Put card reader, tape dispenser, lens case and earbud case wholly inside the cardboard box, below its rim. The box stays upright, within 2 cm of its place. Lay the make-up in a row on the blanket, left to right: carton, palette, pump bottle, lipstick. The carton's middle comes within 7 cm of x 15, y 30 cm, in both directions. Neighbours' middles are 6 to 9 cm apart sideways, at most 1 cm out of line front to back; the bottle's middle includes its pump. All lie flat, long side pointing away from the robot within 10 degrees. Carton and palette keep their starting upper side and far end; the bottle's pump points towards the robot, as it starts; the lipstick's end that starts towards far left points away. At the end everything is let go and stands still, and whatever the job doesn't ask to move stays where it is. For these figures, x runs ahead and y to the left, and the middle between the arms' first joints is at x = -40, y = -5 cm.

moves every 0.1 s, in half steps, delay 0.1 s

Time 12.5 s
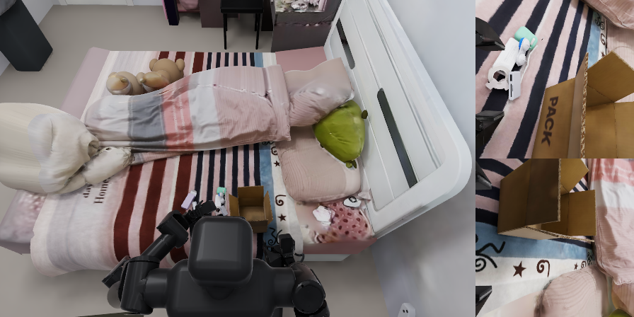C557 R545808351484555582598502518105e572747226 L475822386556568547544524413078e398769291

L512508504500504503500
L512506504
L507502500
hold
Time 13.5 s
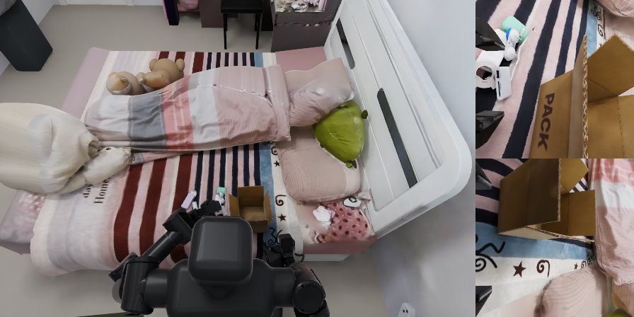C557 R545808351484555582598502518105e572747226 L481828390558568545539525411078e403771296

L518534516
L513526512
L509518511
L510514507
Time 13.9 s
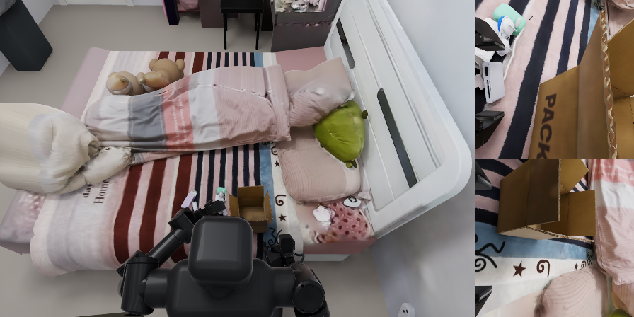C557 R545808351484555582598502518105e572747226 L485834392558568544539525411078e408772299

L507508505
L505508503
L502504504502502501464
L502502501500502500464
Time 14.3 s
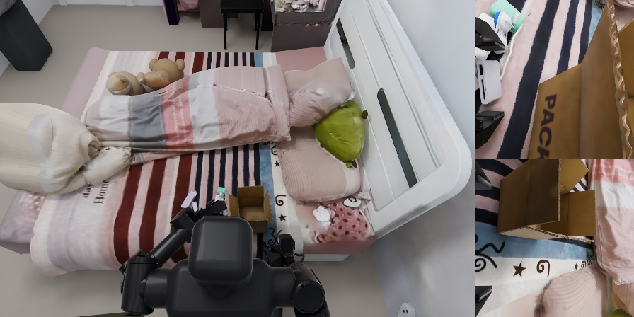C557 R545808351484555582598502518105e572747226 L486836393558569544538525411074e409772300

L500500500500500500474
L500500500500500500487
L499500502500500500487
L498500499500500500487
L500482500
L499466502
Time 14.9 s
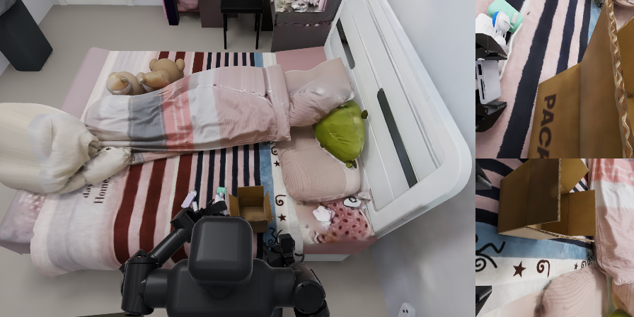C557 R545808351484555582598502518105e572747226 L486836393558569544538526411056e409772301

L502438501
L500422503
L505446503
L505478503
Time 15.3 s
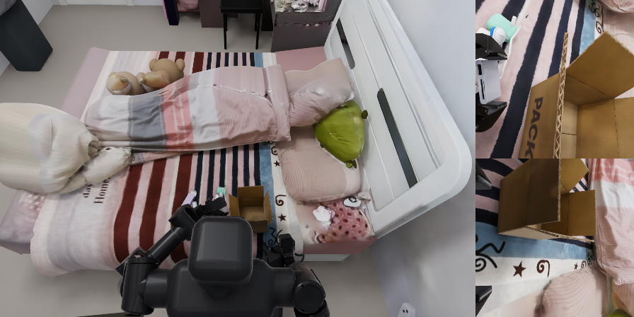C557 R545808351484555582598502518105e572747226 L486825393558569544538526411056e407771301

hold
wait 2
L496466499496502502490
L491432499492502504490
L487396508491504506490
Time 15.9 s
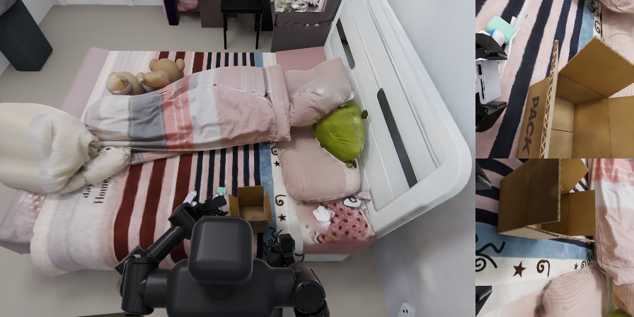C557 R545808351484555582598502518105e572747226 L485821392557571541537523410056e406770303

L482384504490506507490
L478376506490508507490
L480376500488512506490
L504380498489516505490
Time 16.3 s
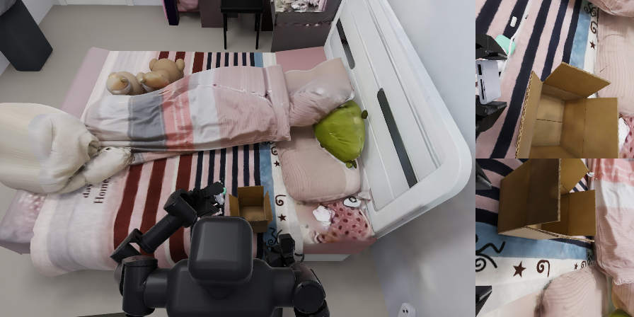C557 R545808351484555582598502518105e572747226 L481798392555578531531515406056e402763314

L530384497489518502490
L562398485487520501490
L577410481487520501490
L578442477487518501490
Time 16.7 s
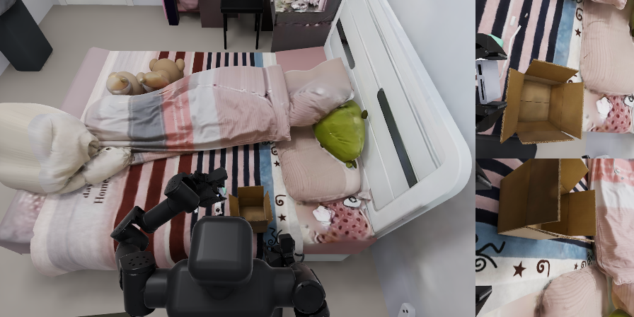C557 R545808351484555582598502518105e572747226 L488776389557581515519505402056e404752331

L566468481489512502490
L562482475488512503490
L544488483492510501490
L544502483490508503490
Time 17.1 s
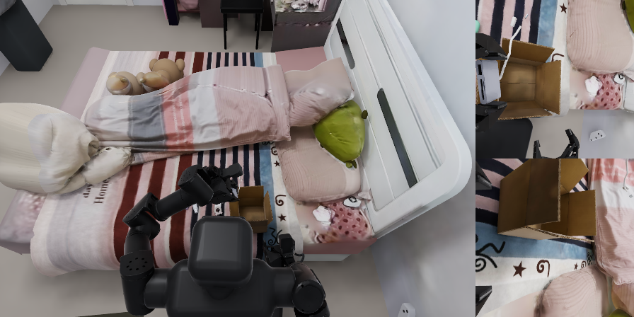C557 R545808351484555582598502518105e572747226 L502769384557582502509497400056e415745341

L553514477487510505490
L567516469487514505490
L542512483492508504490
L529532487491510506490
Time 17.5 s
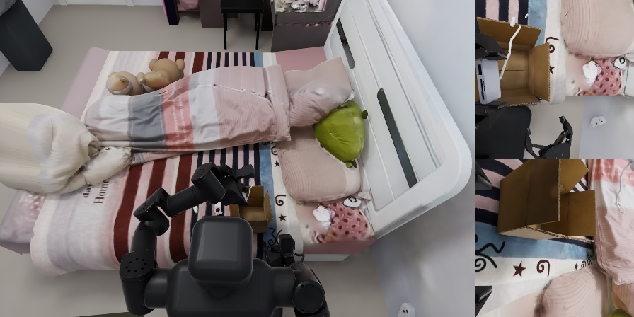C557 R545808351484555582598502518105e572747226 L513771380555583491502488401056e424743345

L527554487485512507490
L530568482481514509490
L519546491490508507490
L507548497491506509490
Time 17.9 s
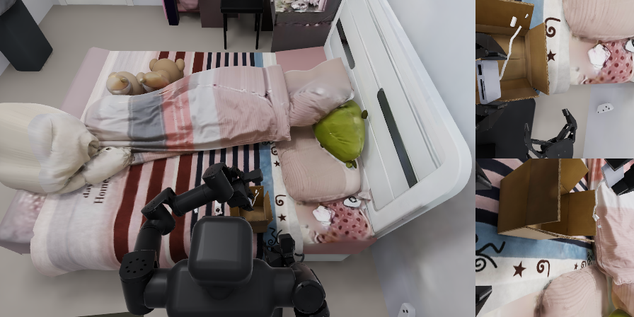C557 R545808351484555582598502518105e572747226 L519780376550584479494479402056e430743346

L503562500489510509490
L500578497486512510490e520490507
L498554499490506507490e513488507
L498552506497502508490
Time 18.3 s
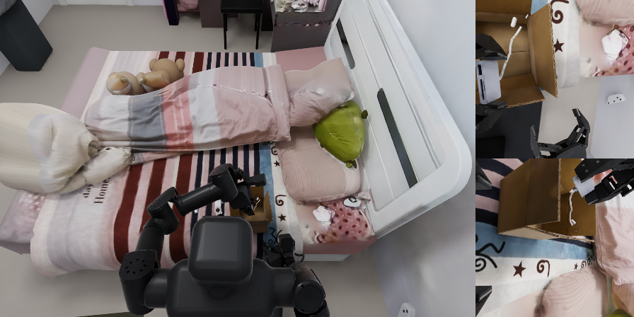C557 R545808351484555582598502518105e572747226 L519792376544584469489470405056e433742346

L505564503501502506490
L503578500500500507490
L500556500498500506490
L504554501502498504490
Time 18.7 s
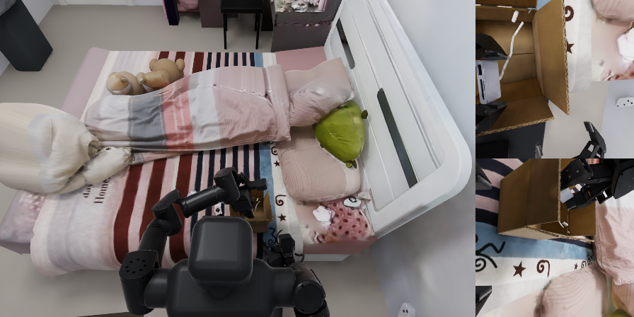C557 R545808351484555582598502518105e572747226 L520804376541586468489469405056e437744345

L508564503506496502490
L505568496
L502548497e511506495
L501538498e508500499
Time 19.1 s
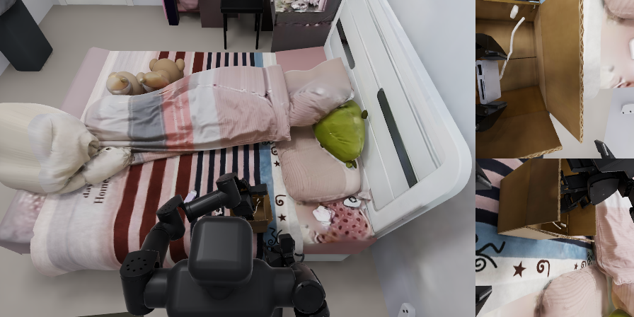C557 R545808351484555582598502518105e572747226 L521815376540587470491471405056e440748342

L500534500
L498532499
L500528497
L500520500
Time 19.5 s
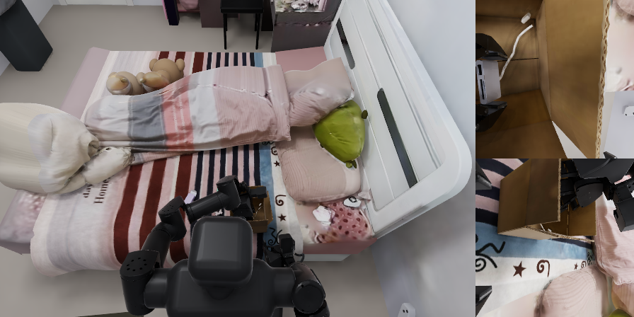C557 R545808351484555582598502518105e572747226 L521822376540587470491471405056e441748342

L501516498
L500518497
L500518497
L500518497
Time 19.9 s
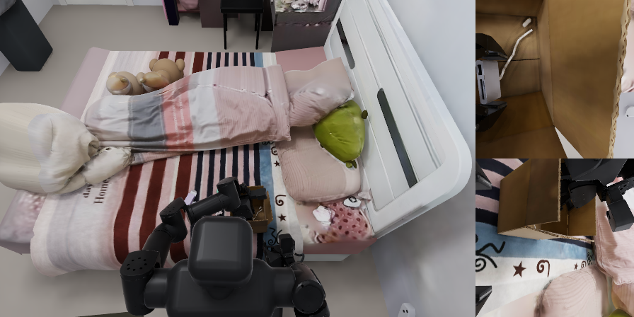C557 R545808351484555582598502518105e572747226 L521825376540587470491471405056e442749341

L501514498
L501510498502500501514e499494504
L500504500502500501512e498492506
L496502502502500501509
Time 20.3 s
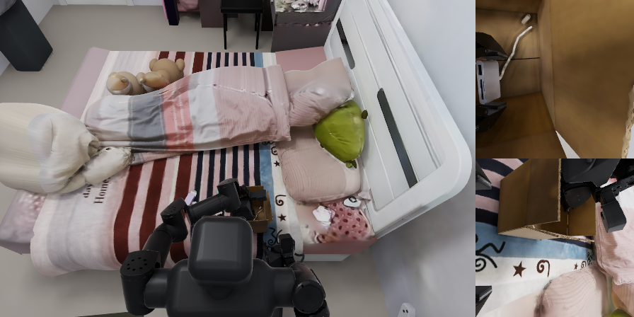C557 R545808351484555582598502518105e572747226 L522827375540587470492471405061e442749341

hold
hold
hold
hold
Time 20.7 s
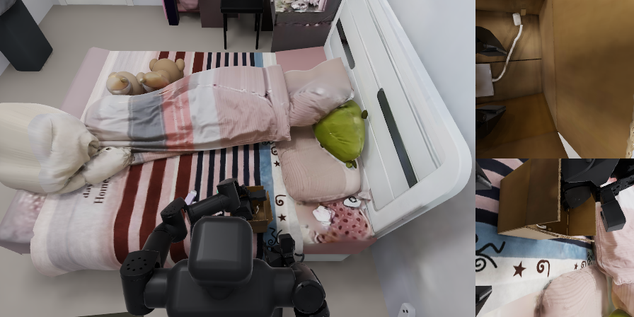C557 R545808351484555582598502518105e572747226 L521827375540587471492472404066e442749341

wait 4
L495474507
L492446511
L488414516504500498500
L488396513505498496500
L488386513510494493500
